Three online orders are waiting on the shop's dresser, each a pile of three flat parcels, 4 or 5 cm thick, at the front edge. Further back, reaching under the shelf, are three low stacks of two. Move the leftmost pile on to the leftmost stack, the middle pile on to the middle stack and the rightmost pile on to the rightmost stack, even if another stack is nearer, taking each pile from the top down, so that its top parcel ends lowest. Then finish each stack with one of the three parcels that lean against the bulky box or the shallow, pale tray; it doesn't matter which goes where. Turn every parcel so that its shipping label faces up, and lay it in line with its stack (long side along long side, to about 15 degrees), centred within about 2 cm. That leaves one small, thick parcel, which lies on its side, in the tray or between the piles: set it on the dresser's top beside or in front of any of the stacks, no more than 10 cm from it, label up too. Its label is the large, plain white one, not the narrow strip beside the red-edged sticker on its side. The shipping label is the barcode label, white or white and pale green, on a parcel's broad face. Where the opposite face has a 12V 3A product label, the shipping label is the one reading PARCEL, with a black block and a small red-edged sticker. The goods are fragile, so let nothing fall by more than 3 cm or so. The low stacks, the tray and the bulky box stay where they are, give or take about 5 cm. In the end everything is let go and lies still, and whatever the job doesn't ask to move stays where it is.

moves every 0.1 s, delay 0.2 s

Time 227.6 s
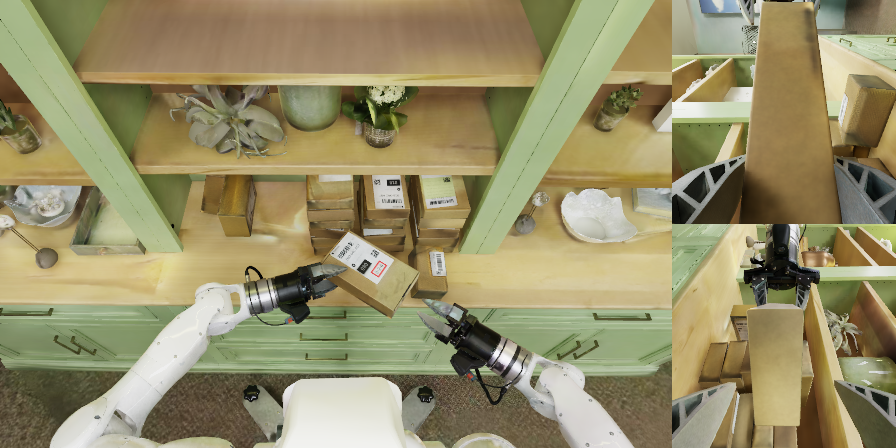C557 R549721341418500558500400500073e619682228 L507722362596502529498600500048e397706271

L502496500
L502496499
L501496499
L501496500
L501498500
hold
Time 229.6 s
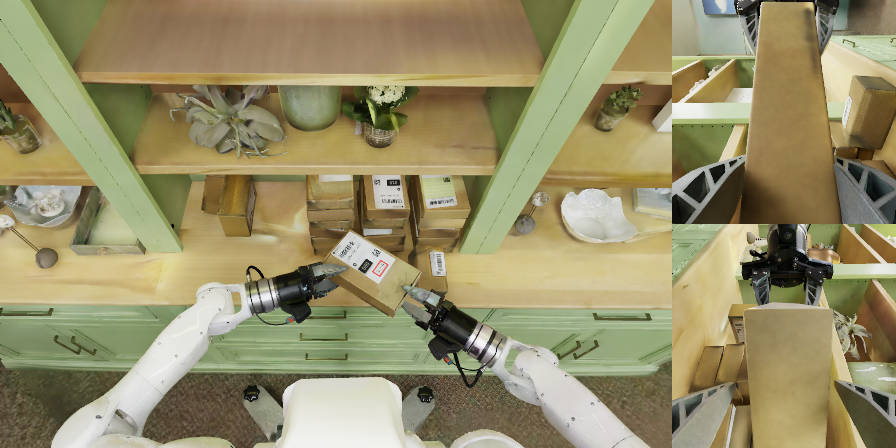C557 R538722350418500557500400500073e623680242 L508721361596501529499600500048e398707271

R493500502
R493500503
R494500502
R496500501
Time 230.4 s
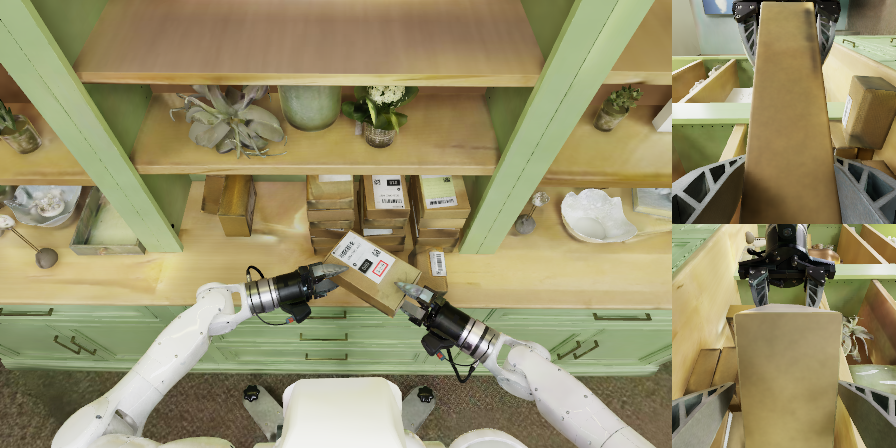C557 R535722351418500557500400500073e624680245 L508721361596501529499600500048e398707271

R499500499500499500460
R500500499500499500460
R500500500500500500460
R500501500500500500460
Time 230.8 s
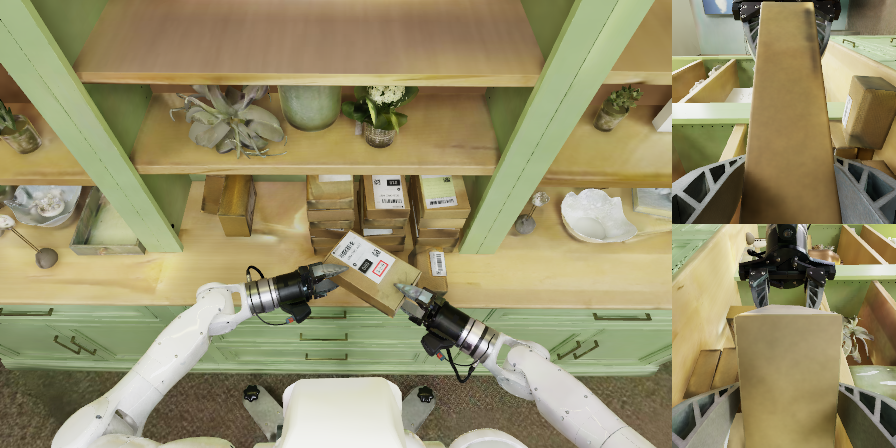C557 R535722351418500557500400500048e624680245 L508721361596501529499600500048e398707271

R500500500500500500460
R500500500500500500460
hold
hold
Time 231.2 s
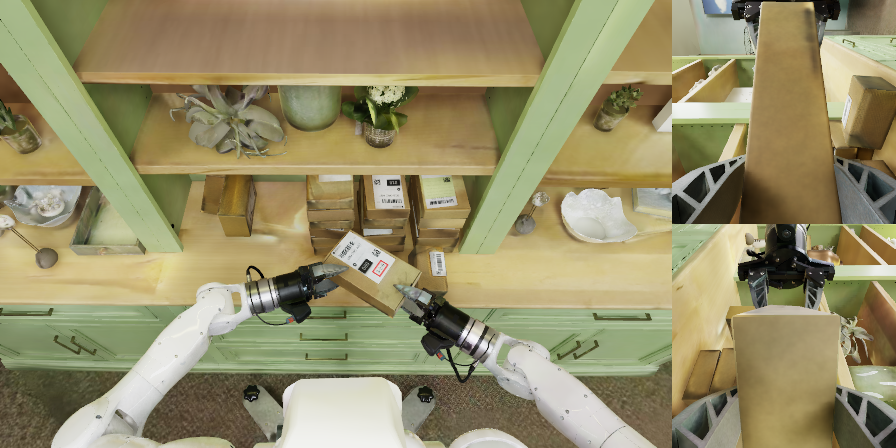C557 R535722351418500557500400500048e624680246 L508721361596501529499600500048e398707271

R500500500
hold
L499500500500500500529
L499500500500500500529
L500500500499500500525
L500502500499500500506
L500502500
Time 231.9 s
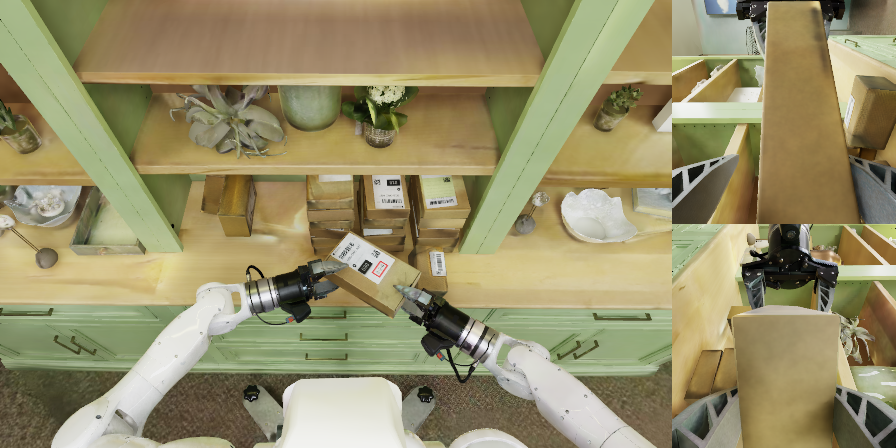C557 R535722351418501557499400500048e624680246 L508720362596500529500600500075e398707271

L499503500
hold
L489501496
L478501493
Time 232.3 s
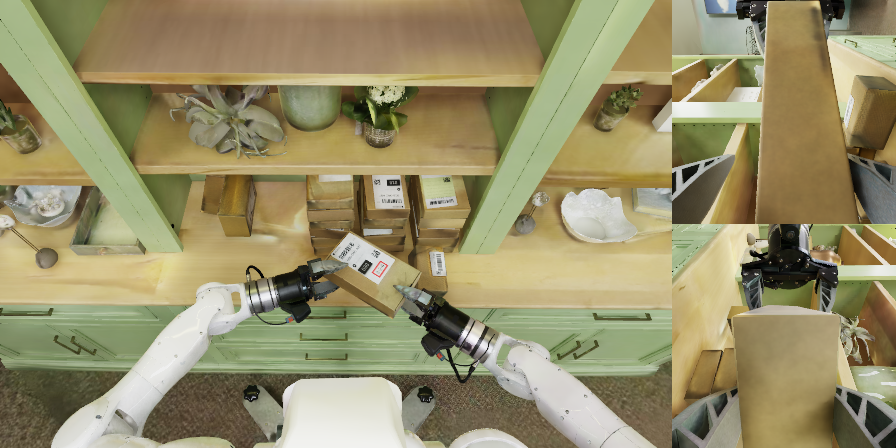C557 R535722351418501557499400500048e624680246 L507721362596500529500600500075e397706270

L471502493500499501500
L471502493501498502500
R508487501499505500490 L472503495501494504500
R515473502498511500490 L472504497502490505500
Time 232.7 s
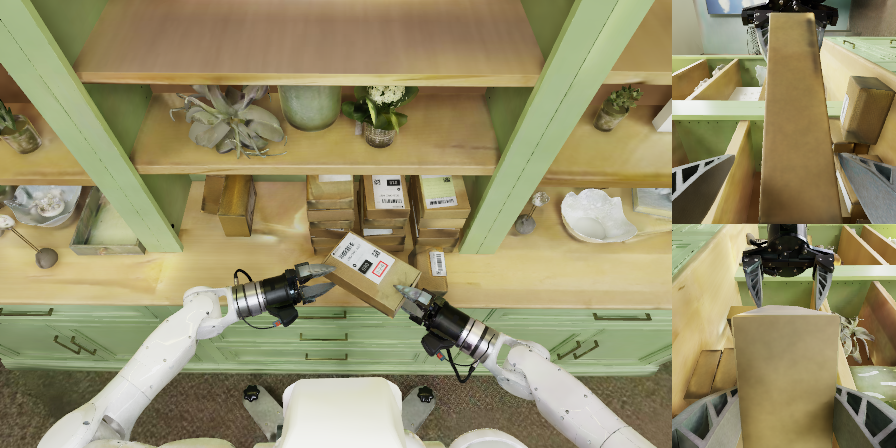C557 R535722351418500557499400500048e623680243 L498721359595500530500600500075e393701266

R510479499499508499490 L482503496501493504500
R513478499499509500490 L480504496502492505500
R516473503498512500490 L472502500503488507500e487469481
R514473502499511500490 L475504498502491506500e490471485
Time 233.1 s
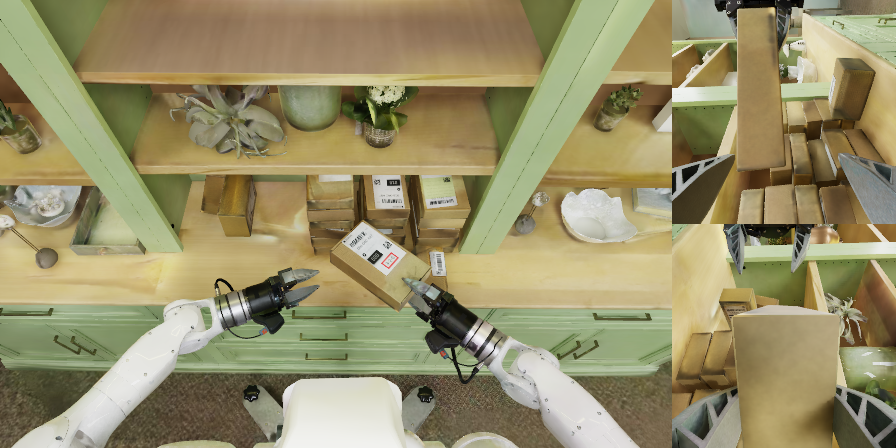C557 R540714352426503567499400503048e621680233 L489722359590505543493600503075e387691259

R513477503500510500490e491496478 L475503501503490507500
R516480506499512500490e492496480 L469503505505487510500
R517484508499513499490 L469502506505488513500
R516487509500513500490 L471502509505488514500
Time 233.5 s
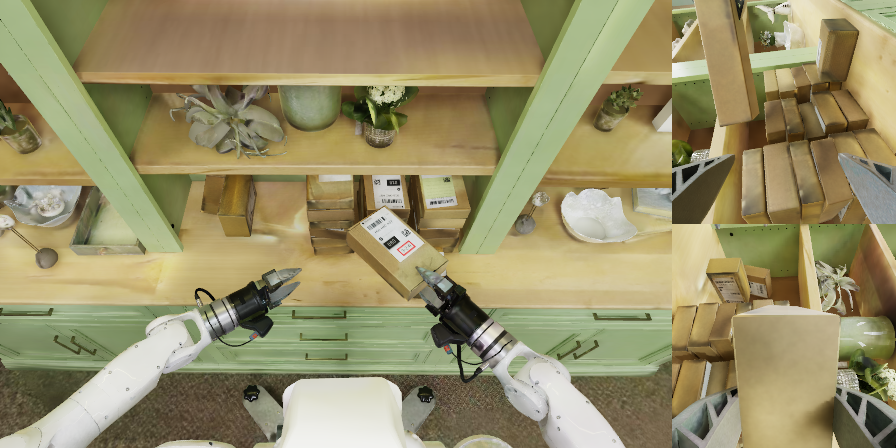C557 R547704355439504579501400505048e617681222 L476723361580511559481598507075e383677255

R515492512501512500490 L474499514506489514500
R514497514502511500490 L477500516505490515500
R513501516502510499490 L478498520506491516500
R511502518502509499490e510498519 L481495522507492516500e501488505
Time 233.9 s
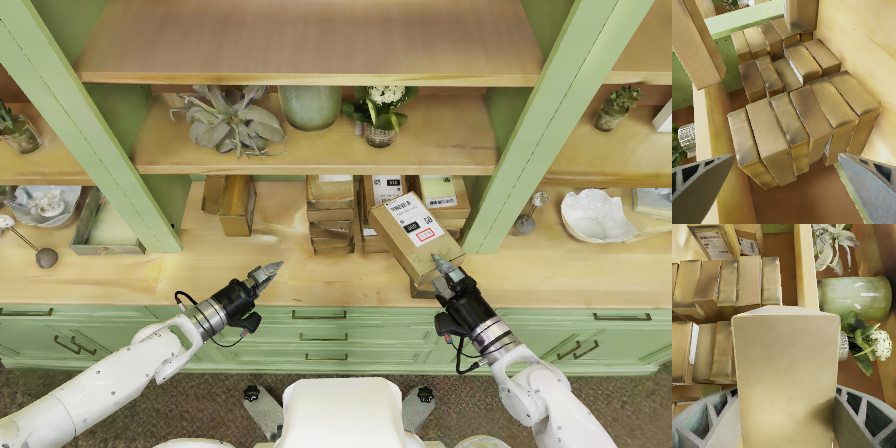C557 R555701360455503589501400504048e616681220 L464723367565521573460591509075e382663256

R510503520502509499490e513496525 L482494525507492516500e500497505
R510505521501508499490 L484497525505494517500
R509504523501507499490 L484495527505494517500
R510501526502507499490 L482494529506494517500
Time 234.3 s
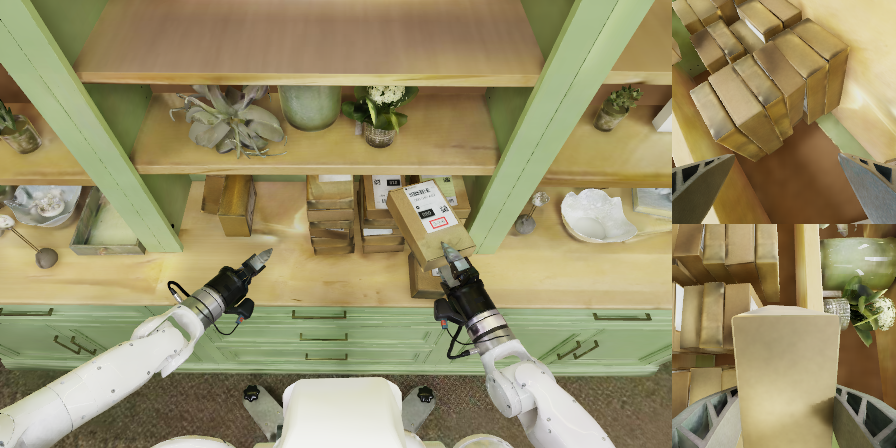C557 R561702368468501595501400501048e619681228 L456722377550529581438577511075e383664257

R509500527501507499490 L482495529505494516500
R508499528501507499490 L481493530505494516500
R506497529501507499490e512467557 L482492531504495516500
R505497531500506499490e505426583 L482497530503495517500
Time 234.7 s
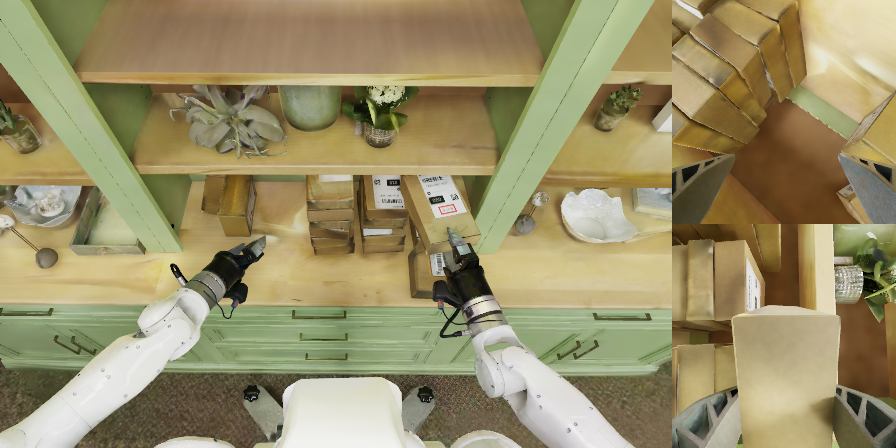C557 R566703378479500598501400500048e623675245 L448722388535536587418557509075e384680256

R503498531499505497490 L481498530502496518500
R501501532497505495490e487454563 L482500529501497518500
R498502532497504496490e487480542 L481499530500497518500e515524525
R501500532497504499490 L481501529499497518500e516521527
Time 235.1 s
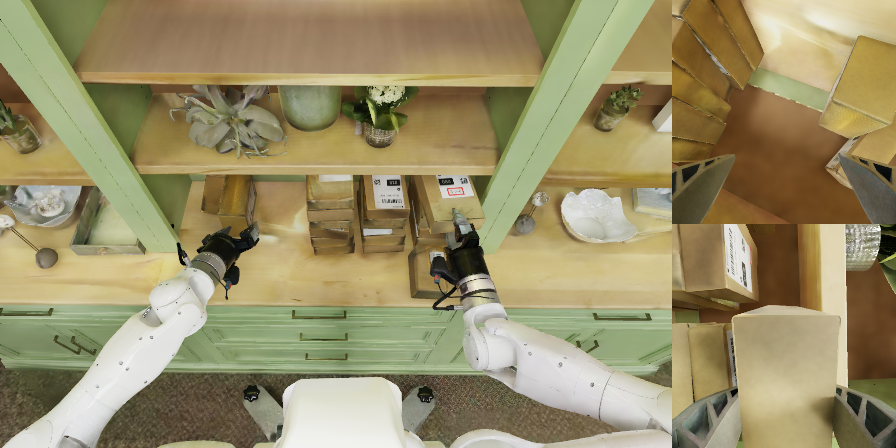C557 R569703391490503599501400503048e623658269 L440723399519542589405532505075e388693263

R500500529497504499490 L481501530499498517500
R500499526497503498490 L481503530497498518500
R499500524497502498490 L479504530496498518500
R501500523497503499490 L481503530496499517500
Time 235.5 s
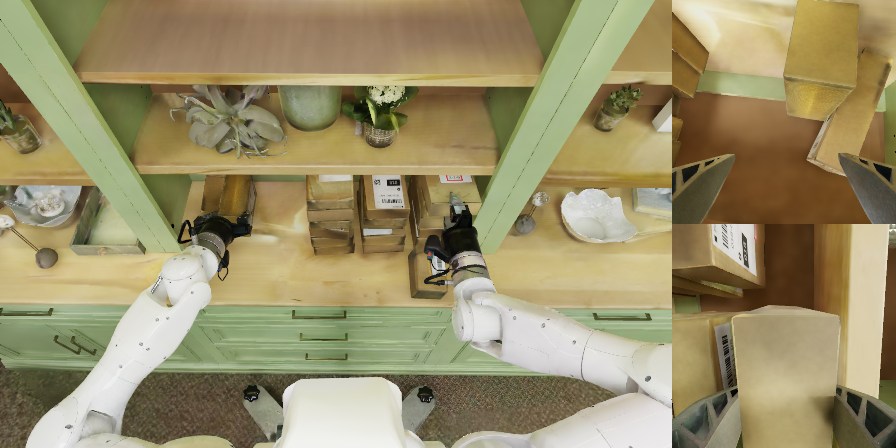C557 R570704402496509600500400509048e618652282 L431725410504549587400505501075e394698274

R500503517 L481504528495499516500
R499505511 L485503524495500513500
R499507507 L488502520496500511500
R499503504 L493501511498500506500
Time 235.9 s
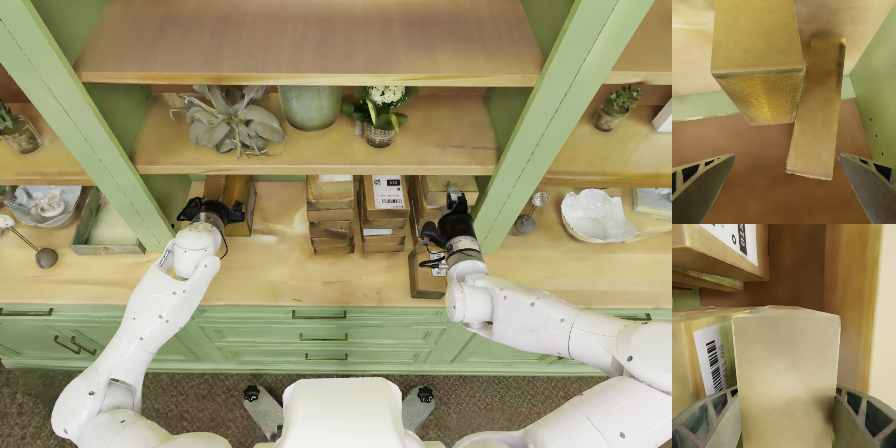C557 R570706408499512599500401512048e615651288 L423727421491554584402482501075e399698285

R499500502 L496502509498501504500
L493503509498500505500
L493502509498500505500
L496502507498500504500e501488510
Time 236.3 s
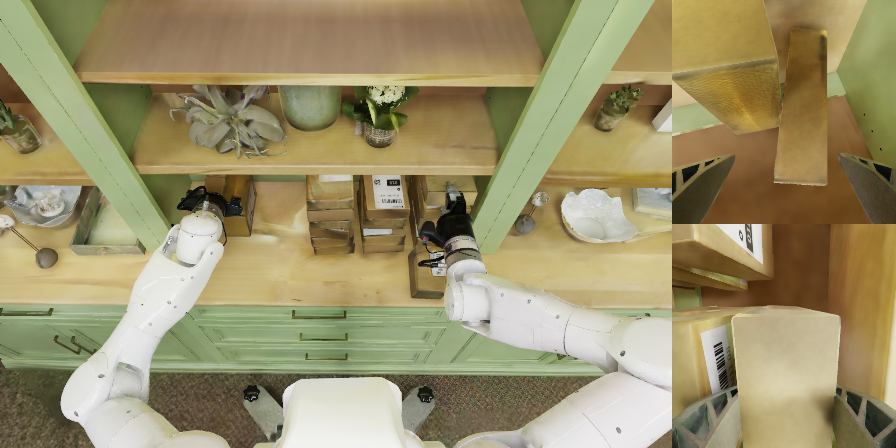C557 R570707409499511599500401511048e614651289 L420728425486556582404473502075e401696290

L496501506498500503500e499487508
L494500506498500504500
L494500506499500504500
L497501505499500503500
